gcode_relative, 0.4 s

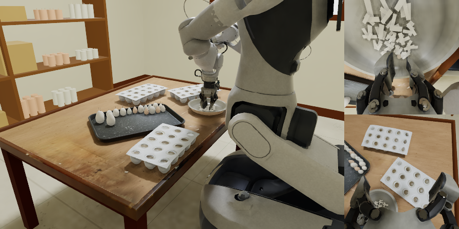R 462 -238 250, 83 13 -54, 16 -99 0, 126. L 287 -98 30, 1 0 -100, -100 -9 -1, 23. Camera -212 1019 509, 50 -77 -39, -84 -54 0

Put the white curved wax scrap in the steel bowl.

T2 G91 G1 X-0.6 Y6.1 Z22.4 A0.3 B-0.1 C-0.1 S23.0
